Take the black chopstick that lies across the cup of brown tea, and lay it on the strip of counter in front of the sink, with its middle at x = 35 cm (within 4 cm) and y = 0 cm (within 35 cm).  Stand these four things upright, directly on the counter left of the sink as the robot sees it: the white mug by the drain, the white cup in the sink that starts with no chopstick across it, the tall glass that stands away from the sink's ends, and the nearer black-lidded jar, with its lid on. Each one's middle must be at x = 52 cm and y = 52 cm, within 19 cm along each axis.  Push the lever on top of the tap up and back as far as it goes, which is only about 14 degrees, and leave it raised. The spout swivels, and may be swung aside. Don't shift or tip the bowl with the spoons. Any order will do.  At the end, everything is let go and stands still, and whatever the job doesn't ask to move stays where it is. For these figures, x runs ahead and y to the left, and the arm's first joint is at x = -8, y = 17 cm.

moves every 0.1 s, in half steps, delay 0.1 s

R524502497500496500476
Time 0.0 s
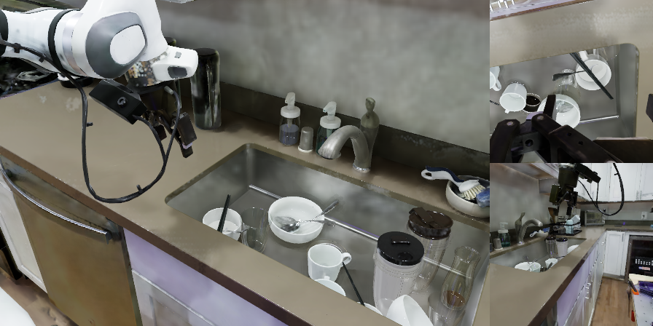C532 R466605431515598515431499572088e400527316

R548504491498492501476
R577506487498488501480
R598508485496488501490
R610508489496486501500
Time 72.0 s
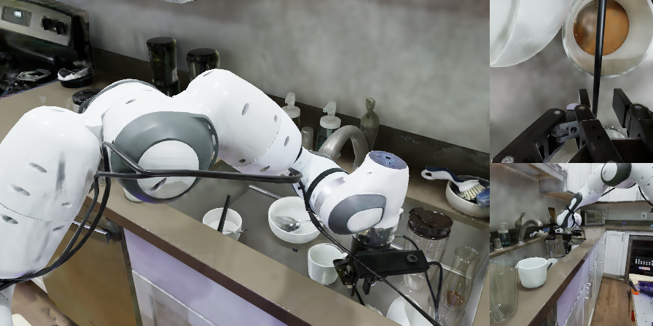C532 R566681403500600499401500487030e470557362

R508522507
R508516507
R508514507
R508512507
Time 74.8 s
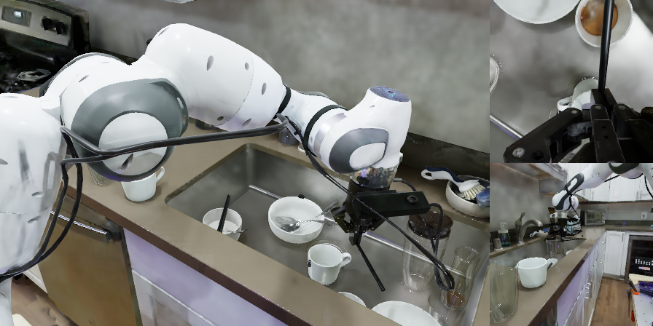C532 R562651414498600503401498485006e462548359

R496466484493504496494
R496470484493504496494
R496472484493504496494
R496472484493504496494
R496472484493504496494
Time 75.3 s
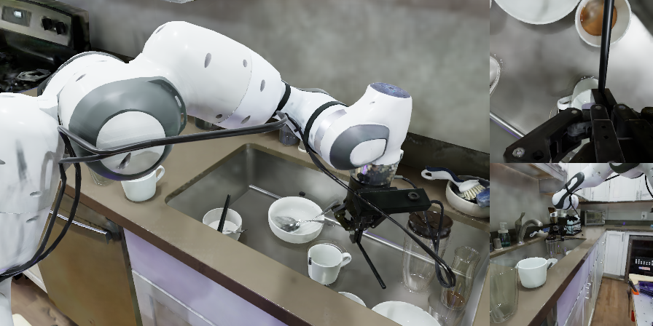C532 R562650414498600502401499485006e462547359

R495474488495504496494
R494482492
R493492496
R493502496
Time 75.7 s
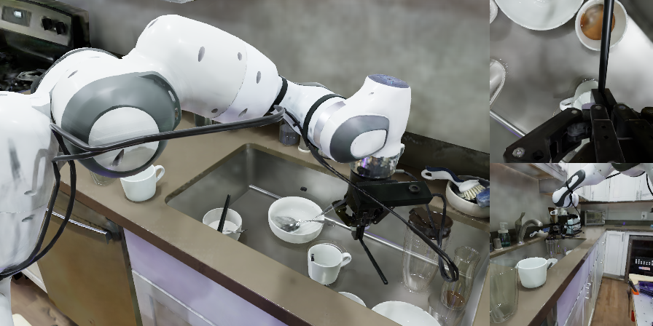C532 R562646412500600500401500487006e460546358

R495506496
R497506497
hold
hold
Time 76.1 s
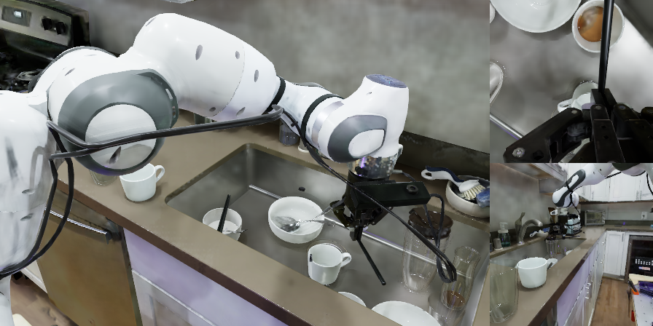C532 R561646412499600499401499487006e460545358

R503498503
R503498503
R503500503
R503502503
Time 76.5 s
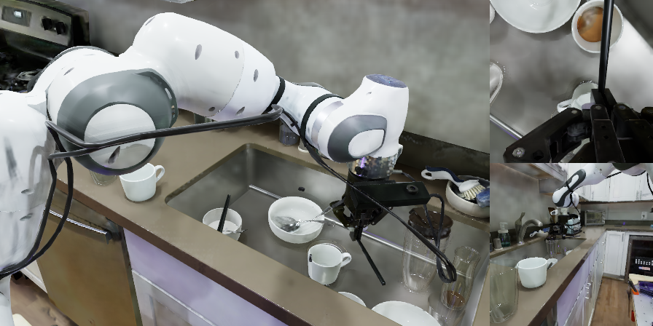C532 R561646412499600499401499487006e460545358

R503502503
R503502503
R503502503
hold
hold
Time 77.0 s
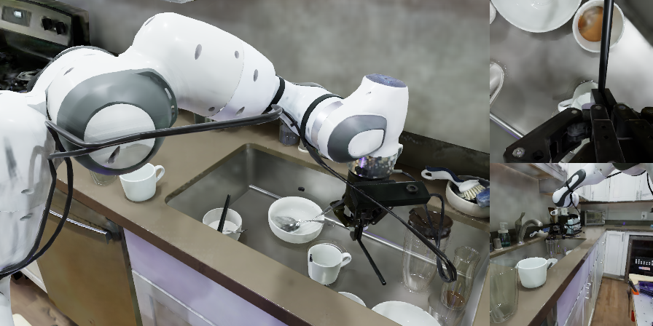C532 R561646412500600500401500487006e459545358

hold
R481494488501490502494
R461484476501480502494
R438476463501468502495
R422466454504460501494
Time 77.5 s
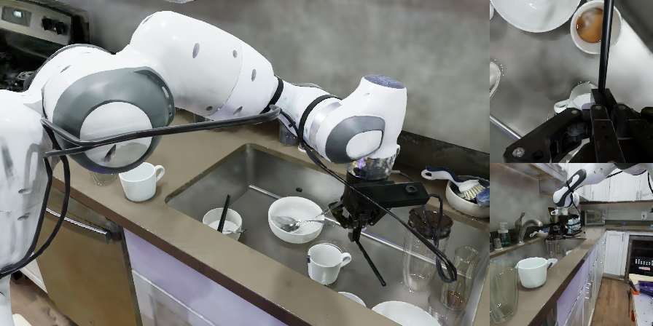C532 R559646411499600499402499483006e458544357

R412462447504456501495
R406464443504454501495
R403470440504454501495
R403474440504454501495
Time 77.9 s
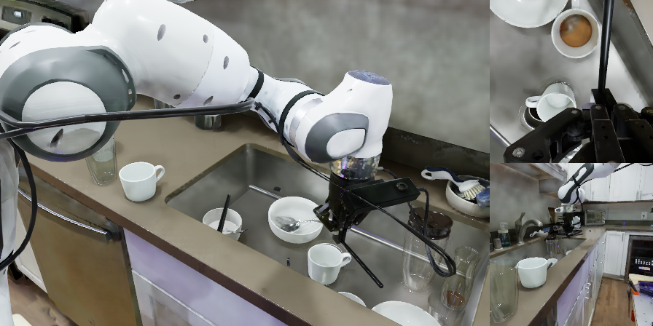C532 R549642404498600500407499463006e449536351

R403484440504454501495
R403490440504454501495
R404502442504454501495
R406510443506454500495
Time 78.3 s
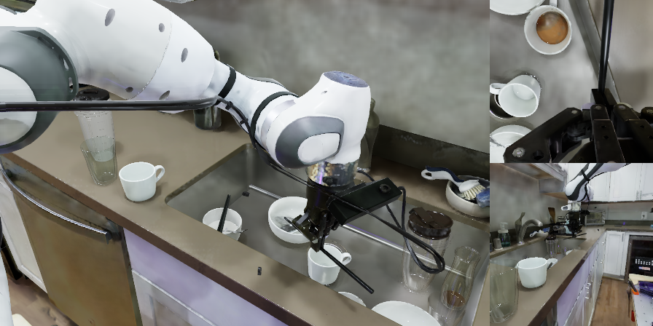C532 R536640396497600501417498444006e439530344

R417526450506454500495
R427534457506458500495
R443532466506466502495
R461534478506476502495
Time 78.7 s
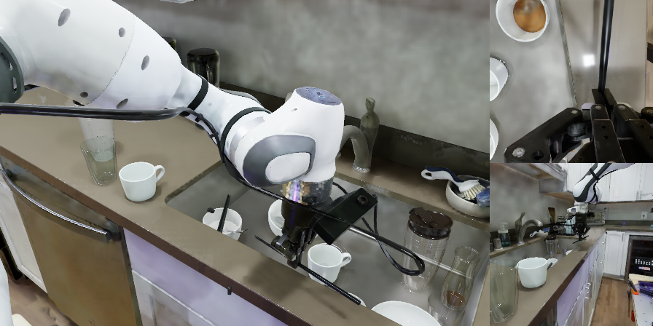C532 R525644389496600501431498427006e431527339

R475530486504484501495
R483528493504490499495
R488524497504494501495
R492514498504496501495
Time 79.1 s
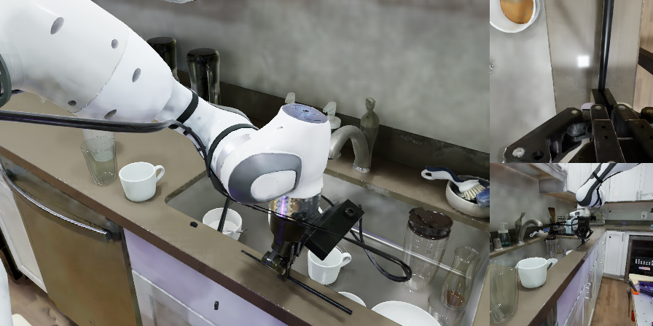C532 R520649386496600501437498422006e429527338

R498512501504496501495
R501512502504496501495
R503516503
R503520505
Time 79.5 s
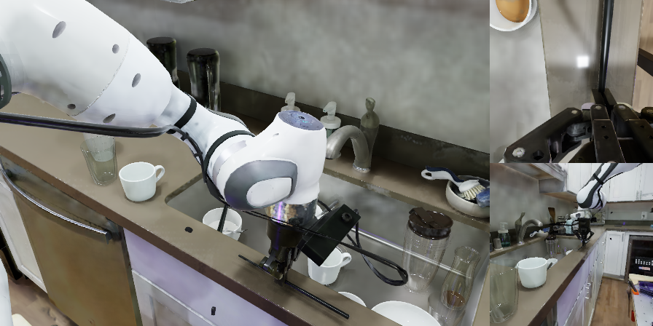C532 R519651386496600501438498422006e429527338

R505520506
R505516506
R505512506
R507506506
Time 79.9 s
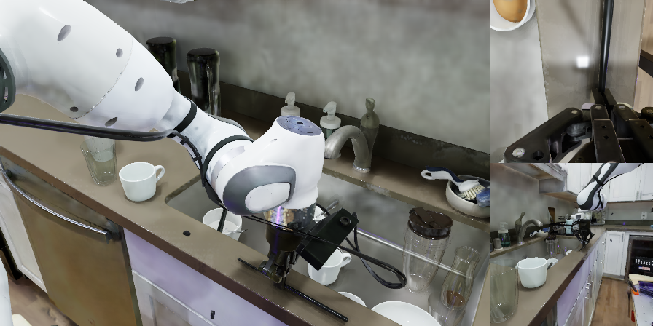C532 R519653385496600501438499421006e430527338

R507504506
R507504506
R507504506
R507504506
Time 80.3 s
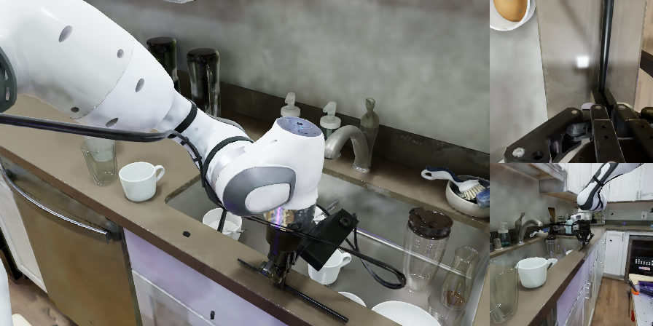C532 R519654385496600501439499421006e430527338

R505502506
R505500506
R505500506
R503500503
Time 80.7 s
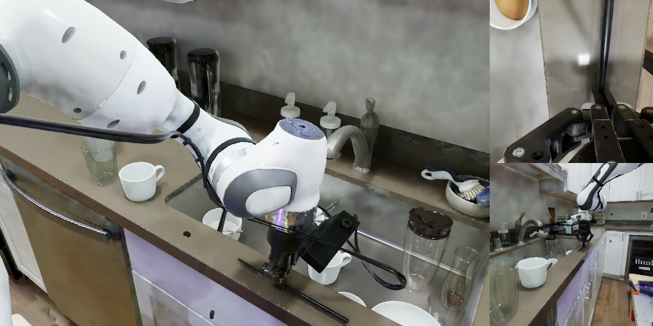C532 R519654386496600503439499421006e430527339

hold
hold
hold
hold
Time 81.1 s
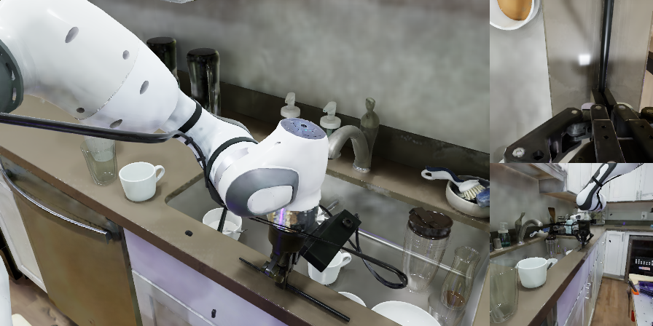C532 R520654386496600503439500421006e431527339

hold
R498500499500500500517
R498500499500500500517
R498500499500500500515
R496500499500500500505
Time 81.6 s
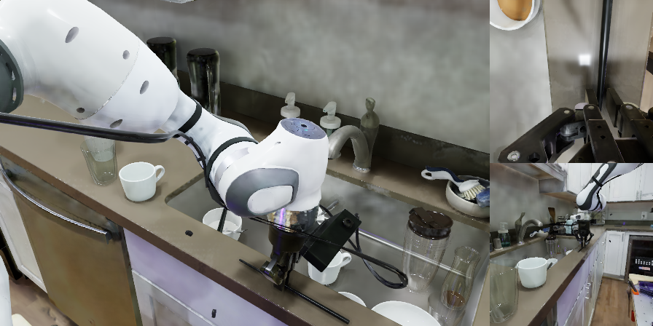C532 R520654386496600503439500421020e431527339

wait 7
R499476498
R501452498
R508436507500510500500
R519424514499520502500
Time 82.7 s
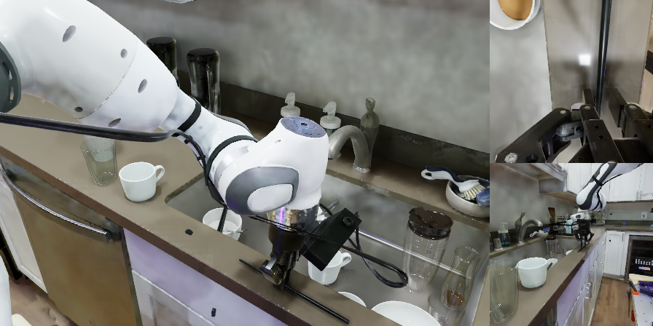C532 R520652386496600503439500421022e430527338

R529430523499536504500
R535442529497548503500
R542456535496556505500
R546466541496558505500
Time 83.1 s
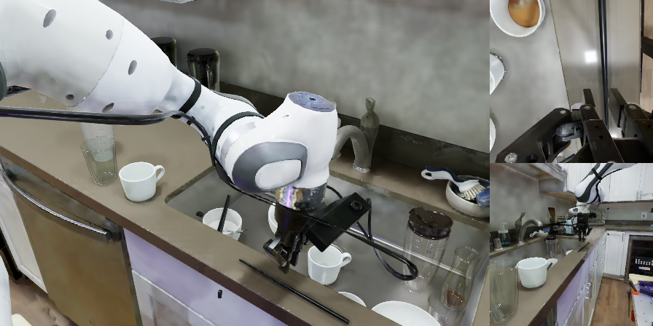C532 R523643389496600504427500431022e429527338

R555478548496560507510
R559488553496560507510
R558498551496560507507
R554504549496560507500
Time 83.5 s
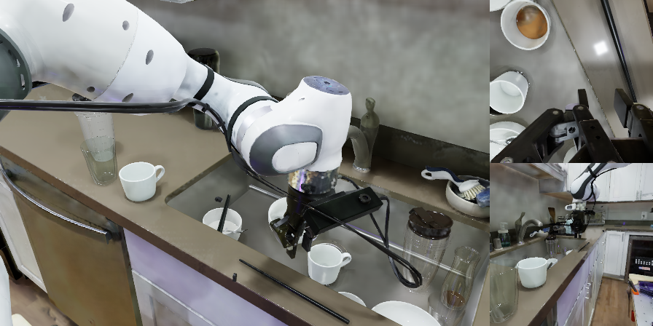C532 R529639395496600505411498454032e433528340

R553508547496560507500
R550508548494562507500
R552512549494562507500
R552514551494560507500
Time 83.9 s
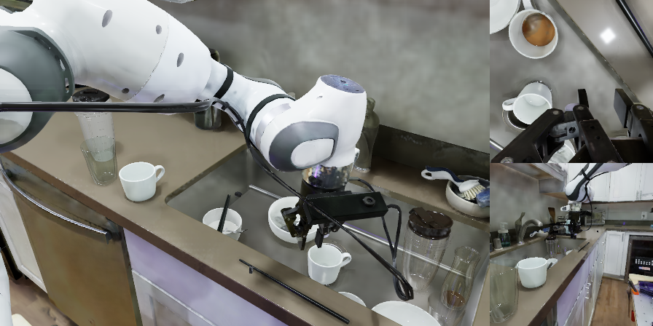C532 R535641401495600505402496482032e440531345

R554518551496560505500
R554520549494560505500
R553524547494562505500
R553526545494562505500
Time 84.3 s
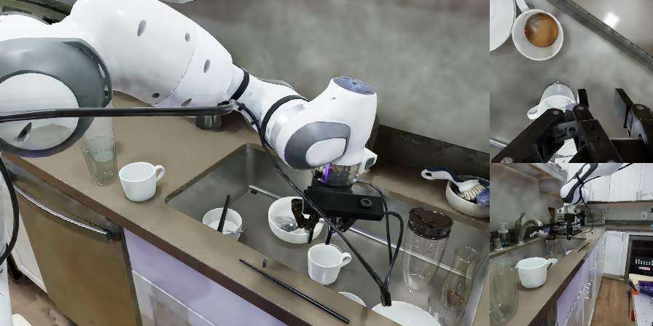C532 R541644407494600506401494511032e446534349

R551528545494562505500
R552530543494560505500
R552534543494560505500
R552536543494560505500
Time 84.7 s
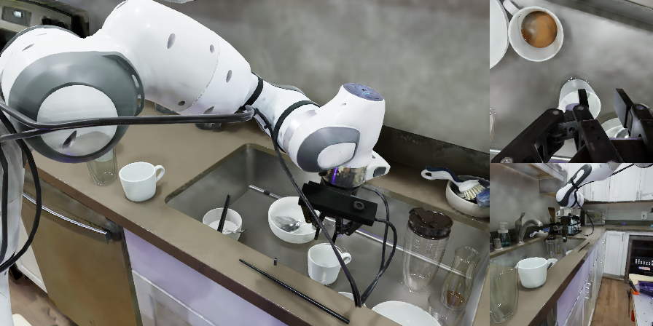C532 R546649413494600507408491539032e453539354

R550540542494560505500
R550542542493562504500
R548544541493562502500
R547546539493560502500
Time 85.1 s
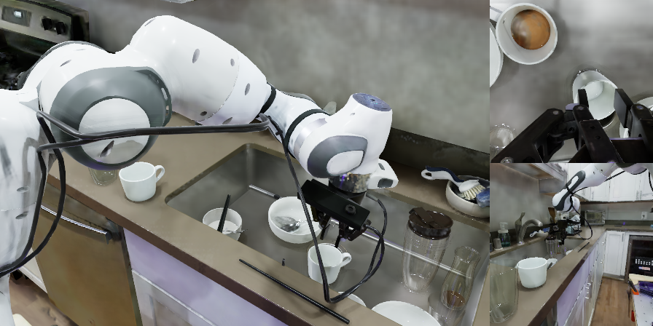C532 R551656418493599508424489564032e458545359

R544546536493560502500
R542544533494560500500
R543548532494554500500
R541550531494544498500
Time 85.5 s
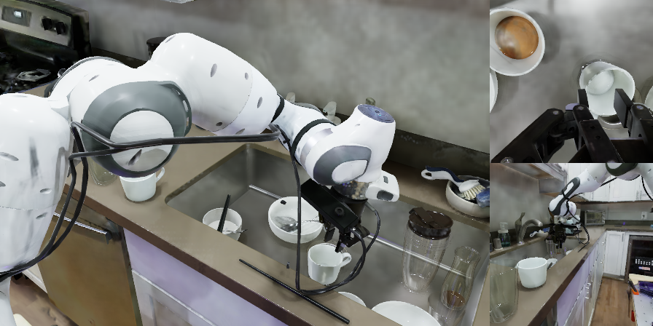C532 R554663422491599508445488583032e462550363

R536540525495530496500
R532536520495520494500
R526532516495512494500
R525528514497508495500
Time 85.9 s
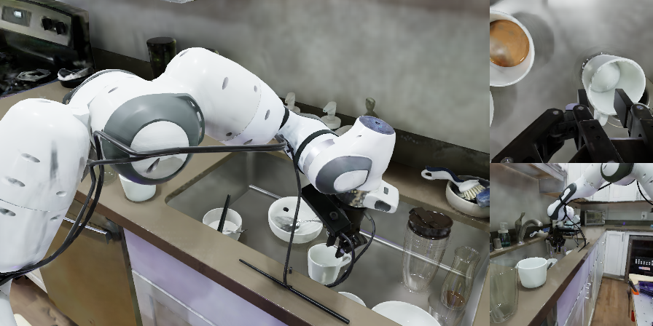C532 R556670425491599508457489589032e465555366

R523524513497506495500
R522516511497506495500
R520514510497506495500
R520514510498506493500
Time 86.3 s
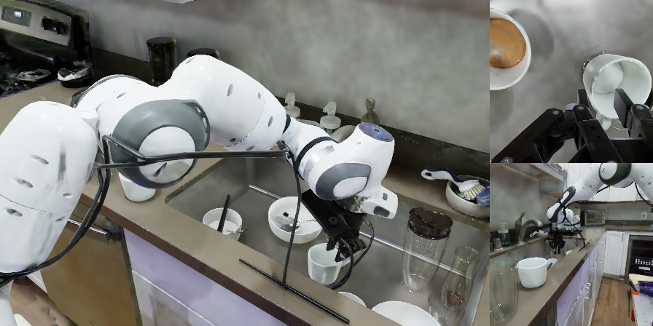C532 R556673425491599508458489590032e467557367

R518516510498506493500
R516518509497504495500
R514514508497504495500
R516508509497504495500
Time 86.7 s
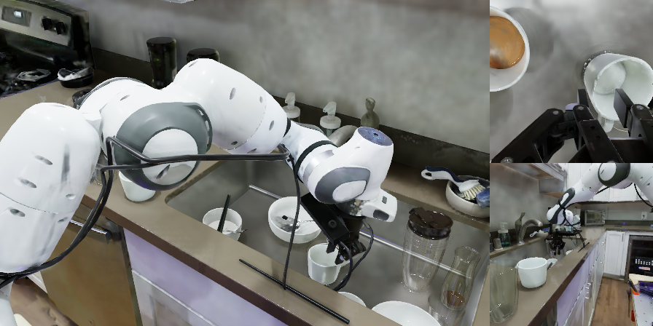C532 R556676426491599508458489590032e467558368

R516502509497504495500
R516500509497504495500
R516498509497504495500
R516498509497504495500
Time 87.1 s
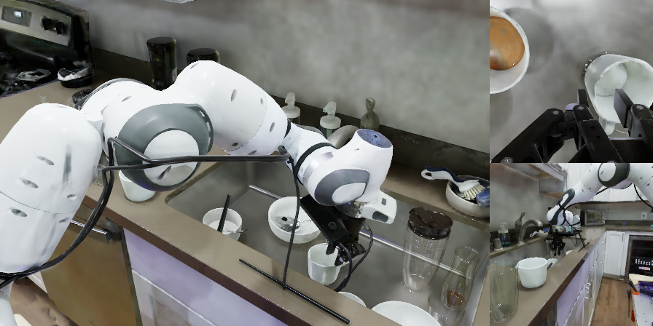C532 R556677426491599508458489590032e467559368

R515500506497504495500
R512502503
R508502500
R505502497
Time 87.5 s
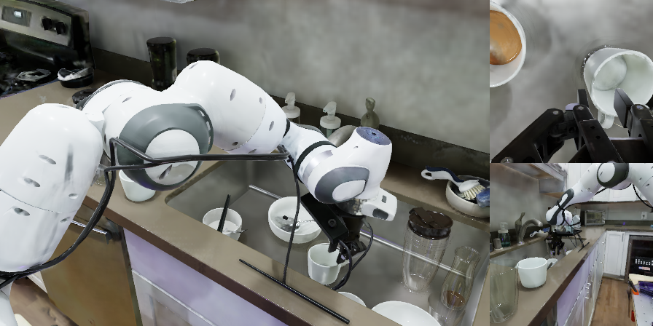C532 R558676427493599508459490591032e467560369

R503500497
hold
hold
hold
